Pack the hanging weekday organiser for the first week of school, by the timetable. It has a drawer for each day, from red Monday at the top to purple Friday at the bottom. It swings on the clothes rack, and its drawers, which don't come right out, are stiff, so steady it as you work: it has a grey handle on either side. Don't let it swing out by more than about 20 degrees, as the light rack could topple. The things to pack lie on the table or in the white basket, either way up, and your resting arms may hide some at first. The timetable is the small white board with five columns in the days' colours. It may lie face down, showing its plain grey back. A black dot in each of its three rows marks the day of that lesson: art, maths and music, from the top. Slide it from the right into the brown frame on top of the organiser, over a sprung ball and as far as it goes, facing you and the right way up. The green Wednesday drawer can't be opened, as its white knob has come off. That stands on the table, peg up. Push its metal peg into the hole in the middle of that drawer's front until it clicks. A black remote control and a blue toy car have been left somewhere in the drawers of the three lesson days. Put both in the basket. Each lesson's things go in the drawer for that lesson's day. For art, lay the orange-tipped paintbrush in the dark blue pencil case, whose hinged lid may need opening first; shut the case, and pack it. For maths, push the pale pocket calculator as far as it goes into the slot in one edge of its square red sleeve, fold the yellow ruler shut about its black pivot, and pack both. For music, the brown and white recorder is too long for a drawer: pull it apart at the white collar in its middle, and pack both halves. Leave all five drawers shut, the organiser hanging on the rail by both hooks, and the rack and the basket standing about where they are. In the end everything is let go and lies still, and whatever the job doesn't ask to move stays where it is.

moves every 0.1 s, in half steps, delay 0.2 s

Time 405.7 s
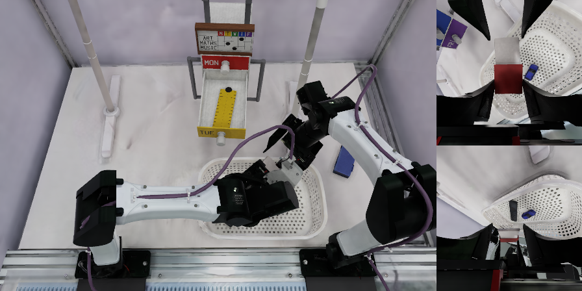C559 R538701359464593512571536440073 L522697337528565570568538437063

R500506500498500501460
R500506500500500500460
R498504501501500502460
R492502502500500504470 L508502493
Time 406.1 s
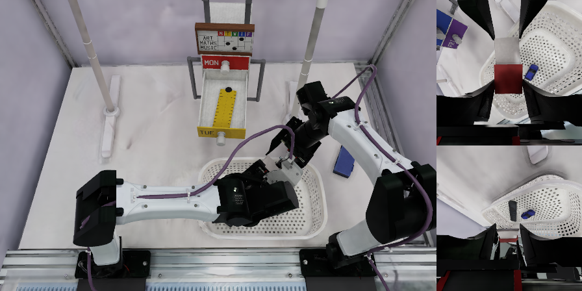C559 R539701359466593512572534439046 L522697338527565571569539438063

R489500504501498506486 L512504486495506499490
R488500503502498508493 L514506485494508497490
R484498505502498508500 L516506484492508495490
R491500501 L509502492
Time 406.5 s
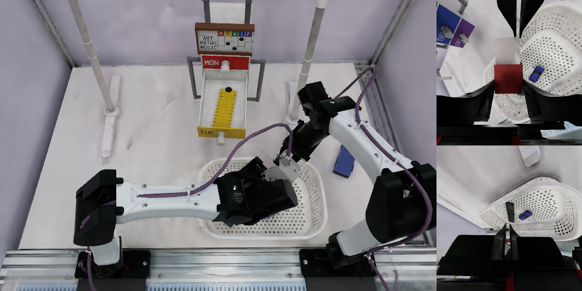C559 R540702359467594512572533439005 L521697339525564573569540440063

R500504493 L494498506
R504506491 L488498512505496504490
R499508482495502496500 L487498513505494504490
R491508473495502496500 L487498513505494504490
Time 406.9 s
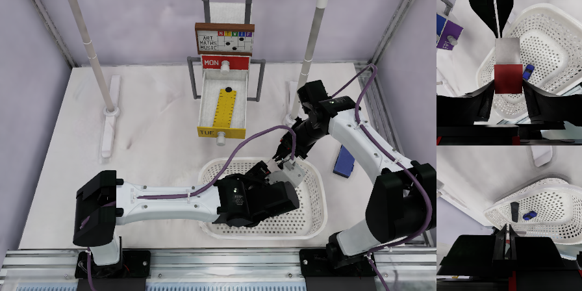C559 R538701361463592514571538440003 L524698336531566568568535435063

R481506465 L488498512505494504490
R475500457 L492496510505496501490
R473494451 L499494510506496499490
R473492446 L504490511507496496490
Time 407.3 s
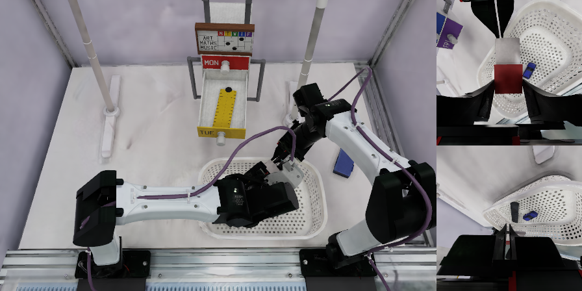C559 R536703360464592514571537440003 L522698336529568568566537435063

R473492442492496502500 L509488511508496493490
R473492439487494505500 L512488512507496491490
R473492435485492506500 L516488511506496490490
R473490430483490507500 L519488512505496488490
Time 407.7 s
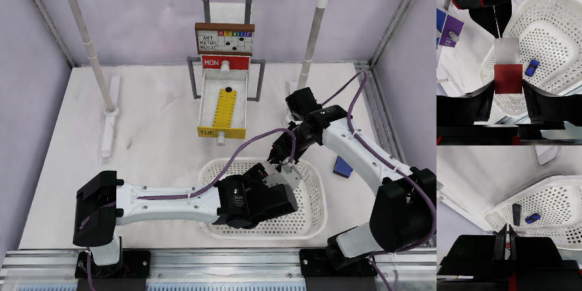C559 R534703360468592521570538439003 L520699336526568568565540435063

R471490427482490508500 L522486513504496486490
R469488423482488508500 L524486514505496485490
R465488421481486511500 L525484515504496484490
R468486422479486512500 L528484516504496484490
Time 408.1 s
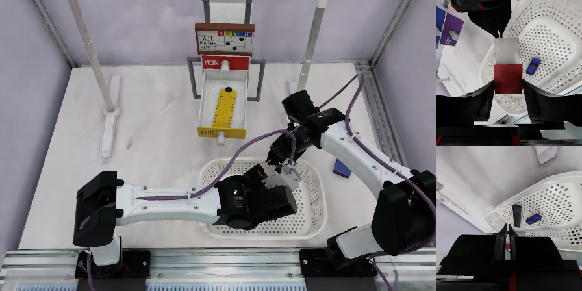C559 R533704359471593523569538438003 L519699335525569568564541435063

R469486423478484513500 L529484518505496481490
R471484424478484513500 L531482517505496481490
R471484424476482514500 L531482517505496481490
R471484424476482514500 L531482517505496481490
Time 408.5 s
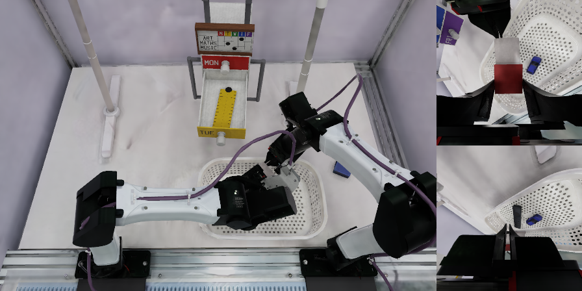C559 R532704359472593525569537438003 L519699335524569568563542435063

R471484424476482514500 L531482517505496481490
R471484424476482514500 L531482517505496481490
R471484424476482514500 L532482518505496481490
R471484424476482514500 L532482518505496481490
R471484424476484514500 L531482517505496481490
R471484424476484514500 L531482517505496481490
R471484424476482514500 L531482517505496481490
R471484424476482514500 L532482518505496481490
R471484424476482514500 L531482517505496481490
R500500500500500500500 L532482518505496481490
L532482518505496481490
L532482518505496481490
R498500492 L531482517505498481490
R497500488 L529484513504498484490
R497502483494498501500 L527486510505498485490
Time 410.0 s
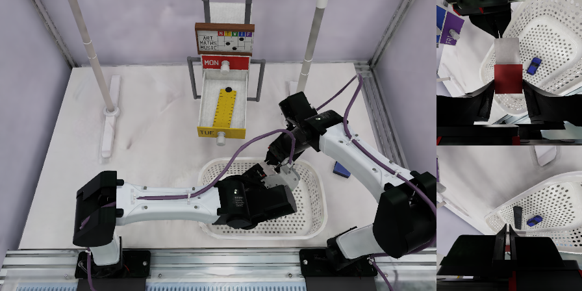C559 R532704360473592527569538438003 L519699336524569569564541436063

R496502481492496502500 L526486508505498485490
R496500481492496502500 L524486509504498486490
R494500482492496502500 L521486508505498488490
R493500481492496502500 L520488507505500488490
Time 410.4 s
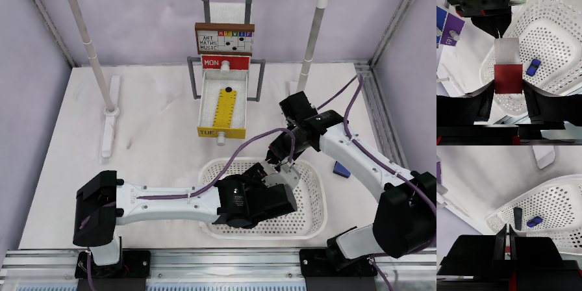C559 R533704361474592528568538438003 L520699336525568569565540436063

R492500482493496504500 L520488507505500488490
R492500482493496504500 L518488508505500488490
R492500482493496504500 L518488508503500489490
R491500480492494502500 L518488508503500489490
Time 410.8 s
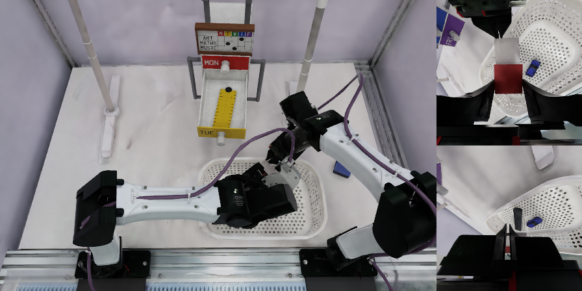C559 R533704361474592528568538438003 L520699336526568569566540436063

R492500479492494502500 L517486506503500489490
R491500480493494504500 L517486506503500489490
R494500485495496503500 L517486506503500489490
R497500495498498501500 L517488506504500491490
R502500499500500500500 L517488506504500491490
L517488506504500491490
R498500497 L515488505502500492490
R495500491 L509492504501500495490
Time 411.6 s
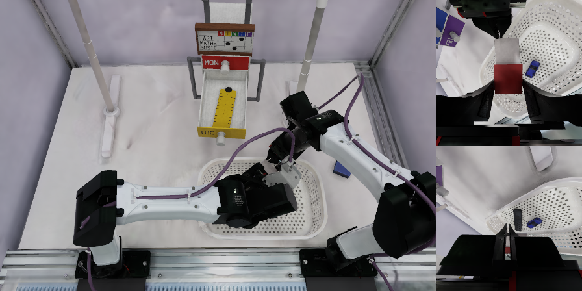C559 R534704361475592529568538437003 L521699336527567569566539436063

R494500490 L508492502
R493500488495496503500 L507492500
R493500488495496503500 L507494500
R493500488495496503500 L507494500
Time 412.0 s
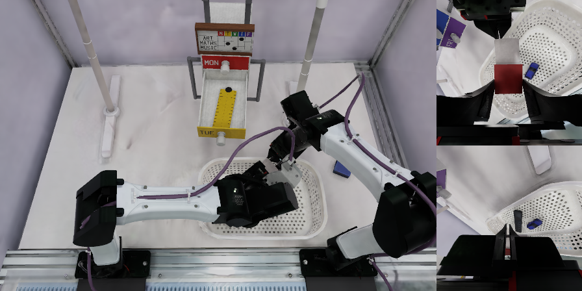C559 R534704362476592530568538437003 L522698337528566570567539437063

R492500486495496503500 L507494500
R492500486495496503500 L505494501
R492500486495496503500 L505494501
R492500486495496503500 L504494500
R492500486495496503500 L504494500
R492500486495496503500 L504494500
R492500486495496503500 L504494500
R492500486495496503500 L504494500
R492500486495496503500 L504494500
R492500486495496503500 L504494500
R492500486495496503500 L504494500
R499500494491492508540 L504494500
R507498500485488514540 L504494500
R517494493478484518540 L502496499
R521492481470480520531 L490500499
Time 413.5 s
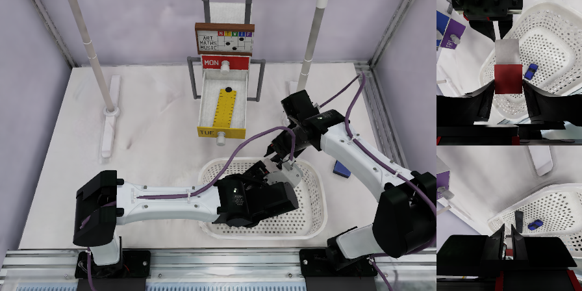C559 R535704364475591532567540438027 L523698337530565570568537436063

R516482472473480521526 L481506495499498510490
R512476470475482521514 L475512494496500514490
R501478467483484515500 L470520492496500516490
R493482465489488509500 L469522490494500517490
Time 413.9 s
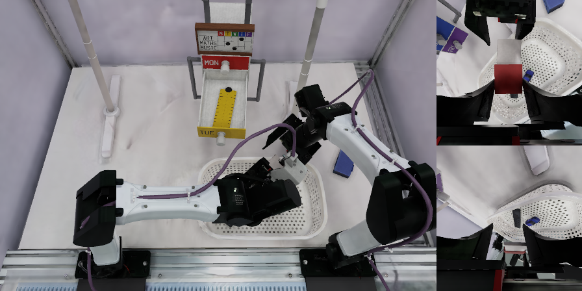C559 R538705363466592519566538436071 L527695338533561572570534438063

R486484464493490504500 L469522490494500517490
R483484464493492504500 L472522491496500516490
R483484464493494504500 L477518493496500514490
R487484466495496503500 L484514493496500509490
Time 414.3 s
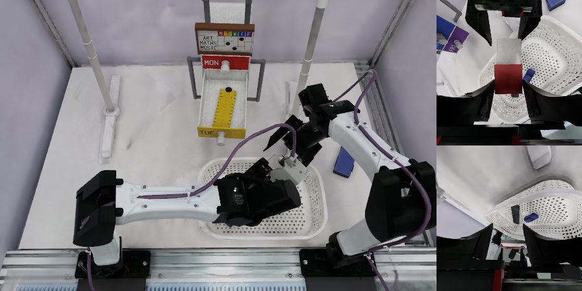C559 R538704361462591514568538437071 L525695338532562571570536438063

R489484465495498503500 L490512494496500505490
R488486463 L495510496
R489486465 L501506497
R492486467495502503500 L503504498
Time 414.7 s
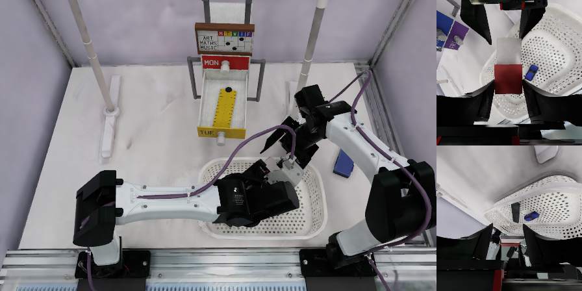C559 R536704360461591513569538439071 L522697337528565571568539438063

R493484469492502502500 L504504500
R493484469491502505500 L504504500
R494484471490502503500 L504504500
R494484471490502503500 L504504500
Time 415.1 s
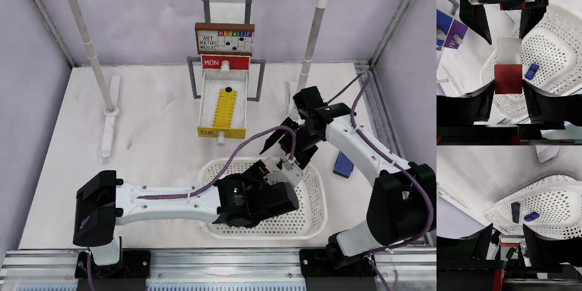C559 R535704359462591514570539440071 L522697337528565571567539437063

R494486471490502503500 L504504500
R494488471490500503500 L504504500
R493492472490500506500 L505506501
R492494475489498504500 L504510502
R492496475489498504500 L504510502
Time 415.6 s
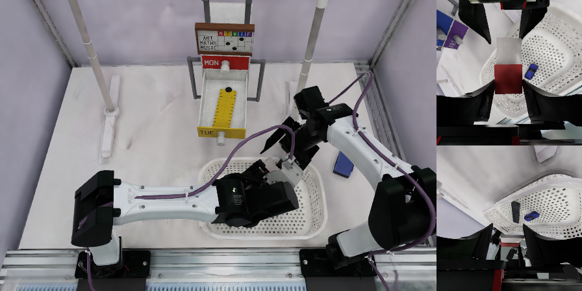C559 R536703359462591516569539439071 L522696337529565570568538437063

R490494476490498506500 L504510502
R490496476490498506500 L505508504
R490494476490498506500 L505508504
R490494476490498506500 L504508502
R490496476490498506500 L505508504
R490496476488498507500 L505508504
R490496476488498507500 L505508504
R490496476490498506500 L504508502
R502494483488498507515 L505510504
R509494488488498507515 L505508504
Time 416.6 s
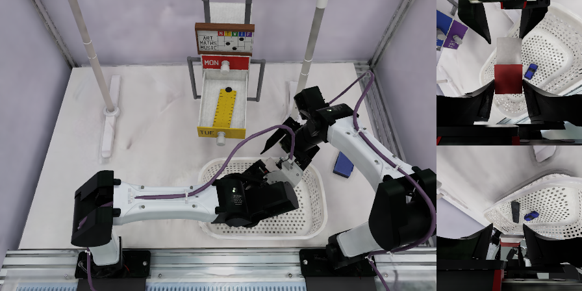C559 R536703359463591516569539439071 L522696337529565570568538437063

R514492489490498506511 L503508505
R516492491491498505500 L501506509
R514492492493496504500 L499506510505496501490
R509492492495494503500 L496506509505496504490
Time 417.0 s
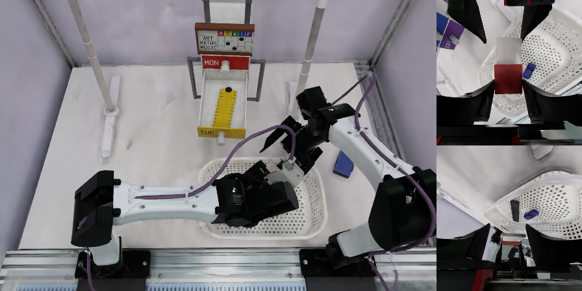C559 R537702358461591514567538437086 L523696336530566568567536435063

R506494490496494500500 L496506509505496504490
R498494485496494500500 L493504509505496504490
R500496500505496497500 L492506498
R504498523514498496500 L494504485497506506490
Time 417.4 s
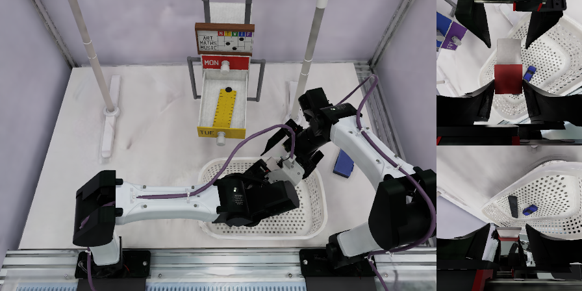C559 R537702354459591507567535435086 L524697338529564571570537438063

R507502531518502494500 L496504481496508505490
R505506532517502493500 L495504484496506505490
R506508534517502493500 L494504485496506505490
R510510536518502492500 L496502486495506503490
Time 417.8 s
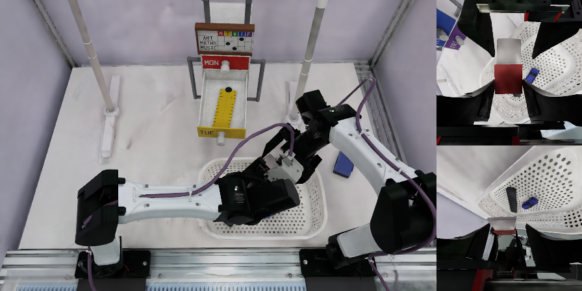C559 R534700350457590503568535435086 L523697340528563573570538440063

R517512541517504490500 L497500488497506502490
R517514541517504490500 L499498491497504502490
R518514543517502490500 L501494495
R518514543518502492500 L501492497
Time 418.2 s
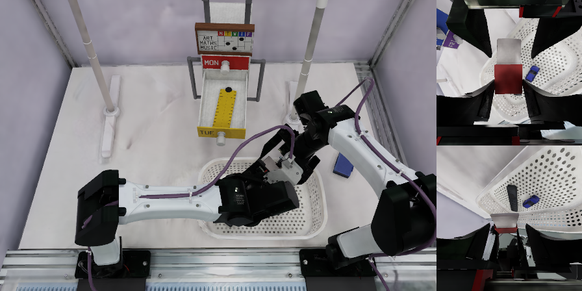C559 R533700349456590503568535435086 L522698338527564571569539439063

R517514541518502492500 L504490500
R514512536516500491500 L505488501
R513510530512500493500 L505488501
R508508518507500496500 L505488501
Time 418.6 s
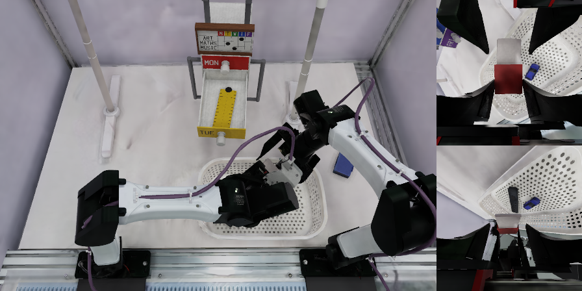C559 R534700351457590506567536436086 L522699338527566570568539438063

R504506511 L505488501
R500504504 L505488501
R499504498 L505488501
L504490502
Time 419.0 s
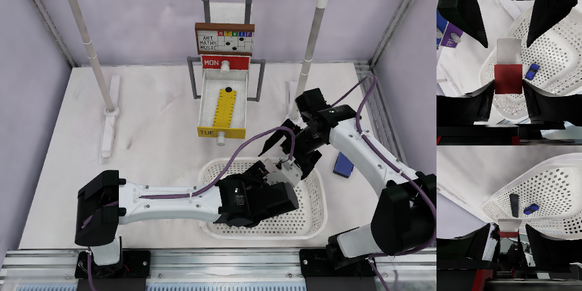C559 R535701354459591511568538438086 L522699338527566570568539438063

L503494501
hold
hold
hold
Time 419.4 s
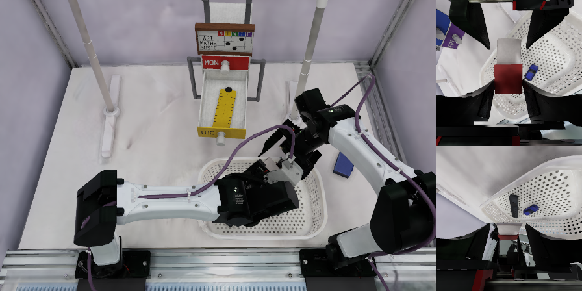C559 R535701354460591511568538438086 L522697338528565571568538438063

R501502502500500500488
R503504505500500500488
R503504505500500500467
R502504503500500500475
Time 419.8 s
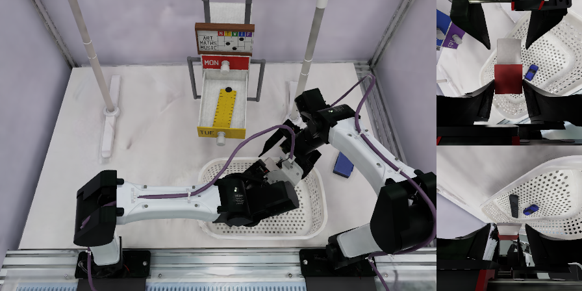C559 R535701354460591511568538438079 L522697338528565570568538438063

R501502502500500500482
R501502502500500500494
R498502501500500500494
R499500503500500500494
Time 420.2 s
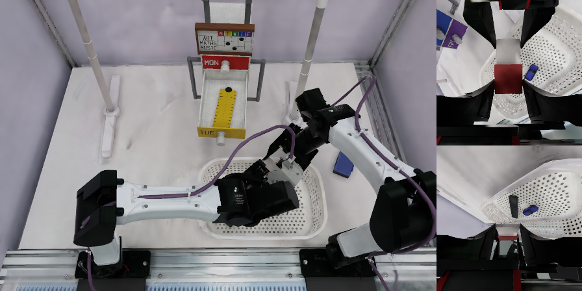C559 R536702354460591510568537437056 L522697338528565570568538438063

R498500501500500500504
R499500503
R500500500
R501500502
R493500492
R487498487
R484498484
R482498481
R481496476 L504500502
R484496472 L506498503
R483494468 L511496503500500493490
R482494466 L514496504500500493490
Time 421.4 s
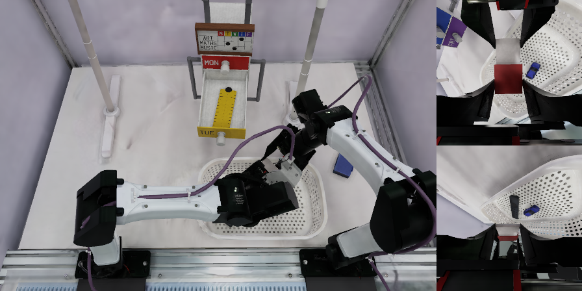C559 R534702354460591511569538438056 L521698337526566570567540437063

R483494468495500503500 L514496504502500492490
R483494468493498504500 L514496504502500492490
R483494468491498505500 L514496504500500493490
R483494468490498506500 L514496504500500493490
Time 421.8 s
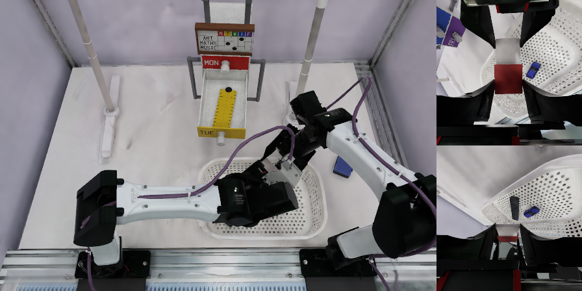C559 R534702354462592515569538438056 L521698337526566570567540437063

R482494466490498506500 L512496505500500493490
R482494466490498506500 L511496503500500493490
R483494468490498506500 L511496503500500493490
R483496468490498506500 L511496503500500493490
R488496475491498505500
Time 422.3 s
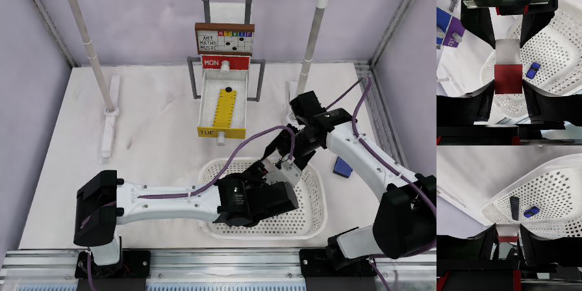C559 R534702354463592515569538438056 L521698338527566570568539438063

R490496478492500507500
R493496483494500506500
R494496490496500505500 L496502500
R494496494 L493504500
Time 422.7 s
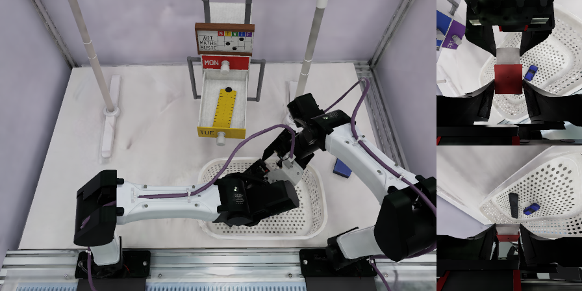C559 R533702351462592512569537437056 L523697338529565570568537437063

R495496496 L492504498
R497496499 L492504498
R498496501 L490504499
R498496501 L490504499
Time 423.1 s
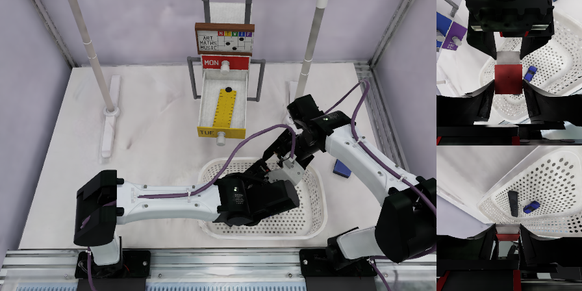C559 R532702350461592511568536437056 L524697338530565570569537437063

L490504499
L490504499
R499498503 L490504499
R500498504 L489504497
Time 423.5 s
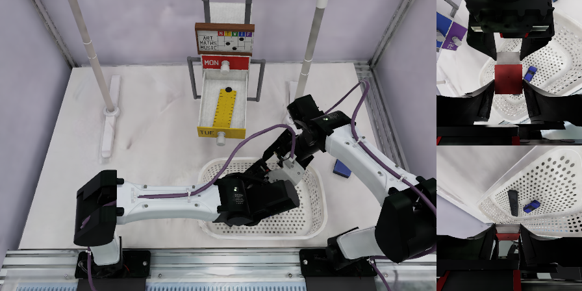C559 R532702350461591510568536437056 L524697338530564570569537437063

R501498506 L489506497
R502500508 L489506497
R502500508 L489506497
R497500502 L489506497
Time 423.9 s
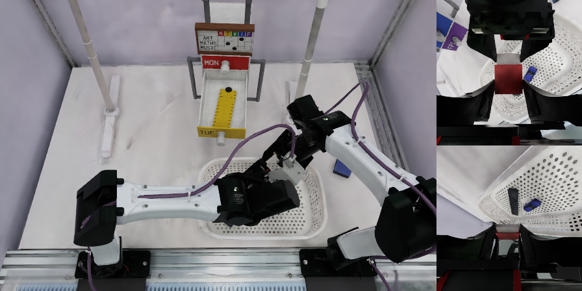C559 R531702349460591509568536437056 L524697338530564571569537438063

R494500497 L489506497
R489500493 L489506497
R494500497 L490504499
R495500496 L493504500
R495500491 L497504499
R495500487 L499504498
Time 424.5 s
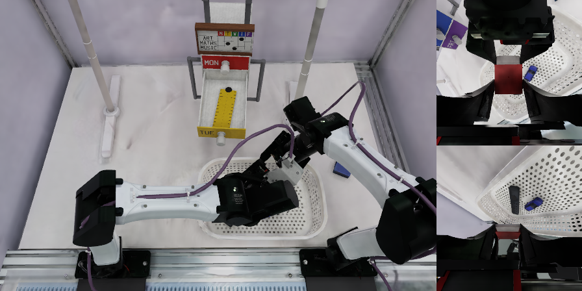C559 R529701348459591509569537438056 L523697338529565571569537438063

R498500489
R499498491 L504502502
R499498494 L505500501
R500498496 L506502503
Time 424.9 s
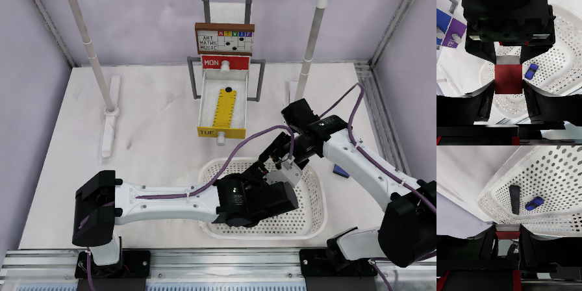C559 R529702347460591510568538437056 L522697337528566570568538437063

R500498496 L505500501
R500498496 L505500501
R500498496 L505500501
R500498496 L505500501
R500498496 L505500501
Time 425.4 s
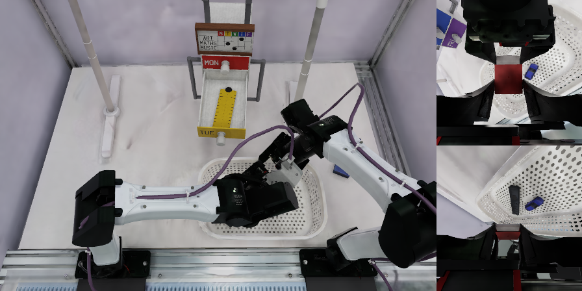C559 R529702347460591511568537437056 L522697337528566570568538437063

R500498496 L505502501
R499498494 L505502501
R499500494 L505502501
R499500494 L504502502
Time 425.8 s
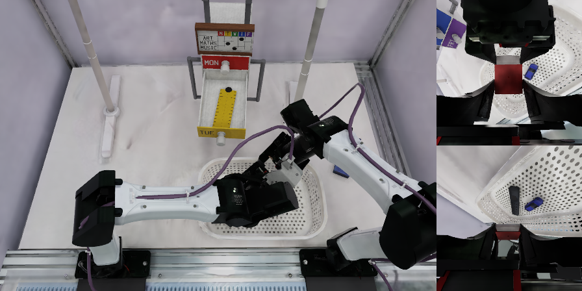C559 R529702347461591512568537437056 L522697337528565570568538437063

R497500495 L504502502
R497500495 L504502502
R497500495 L504502502
R498500497 L504502502
R496500498 L504502502
R496500498497498502516
R496500498498498504516 L503502501
R499500498498498501514
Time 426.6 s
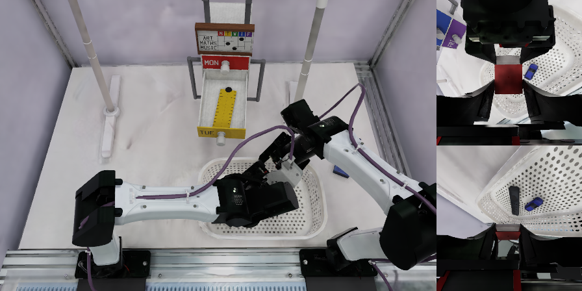C559 R529701347461591512568537437057 L522697337529565570568538437063

L499498505
L496498505
L496498505
L496498505
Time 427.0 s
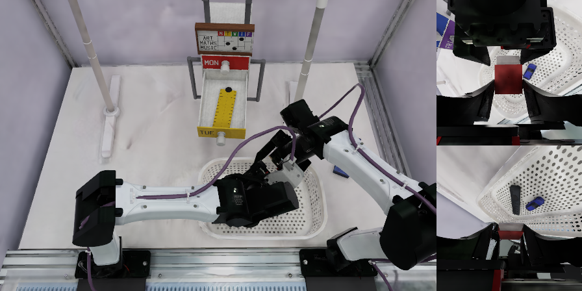C559 R528701347460591512568538437072 L523697336530566569567537435063

R512494509503496501500 L496498505
R521486520509492499500 L498498504
R532474527517488497500 L496498505
R537464536526484494500 L493500504
R533460541533482490500 L475478489502492499490
R532458546538484489500 L460458472500490496490
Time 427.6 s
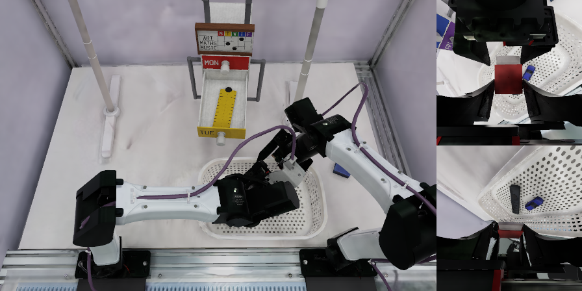C559 R530700347458590511569540440072 L524697337531565570568536436063

R530464552539488487500 L453448460497490495490
R528464563545490485500 L442430446494492494490
R526468568548490483500 L440414433494494490490
R525472569545494483500 L444418436493494492490
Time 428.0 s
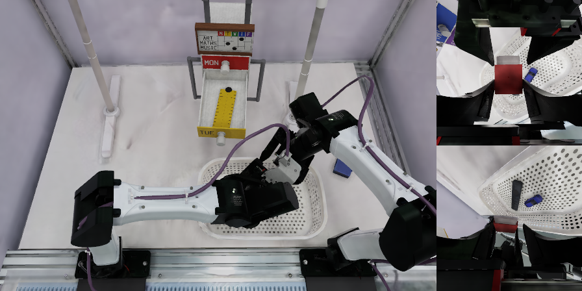C559 R530695346454588510574544449072 L522694337528561574575535443063

R525474574550492482500 L447410441493492492490
R525480583553494480500 L447402445493490492490
R527484582551496479500 L450420455492494495490
R526482591556496481466 L445420463494492497490
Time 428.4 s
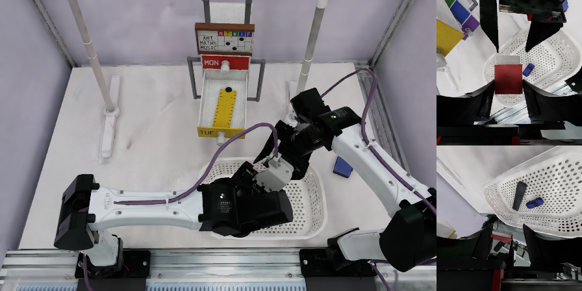C559 R530692347452587513577548459072 L518684331528560575580529447063

R523478598559494482466 L441416470495492499490
R525476606565492480475 L446408483495490499490
R527472612568492481500 L448406491496490498490
R529472615569492480500 L447418505496488500490
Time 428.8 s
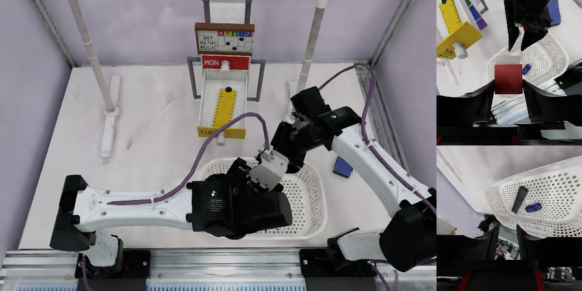C559 R530692350451586517580551469039 L515673328528558577585522453063

R530470617570492482500 L448430514496490505490
R530468617570494482500 L450442525495490508490
R531466619570494482500 L452450533493488509490
R532466618569496480500 L452456537493490509490
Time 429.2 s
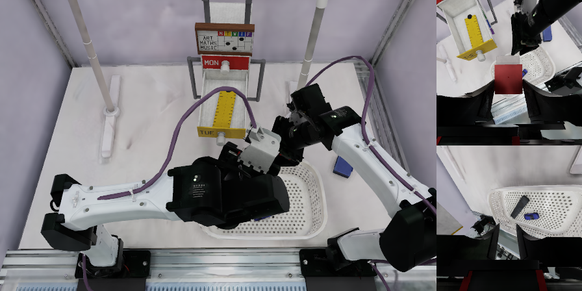C559 R529691354449583523582555484038 L513659329528555579590514458063

R532466618568496481500 L454460541493490509490
R534466617568496481500 L452468545492492510490
R535464619568496481500 L454472548491492508490
R534464617566496482500 L458484550489494509490
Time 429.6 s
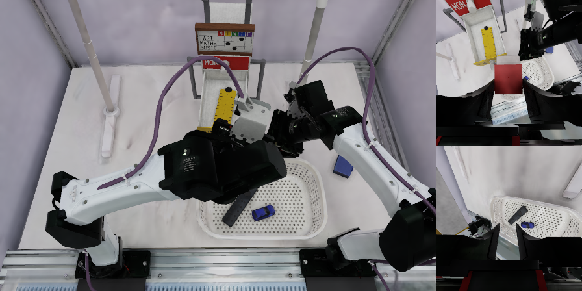C559 R529689360447578533583555504038 L510649339522553582595508469063

R530464614567496484500 L461492548486496508490
R529464613565496485500 L469502546484498509490
R528466611564496486500 L477508544483500507490
R529470608561496485500 L482516541484502505490
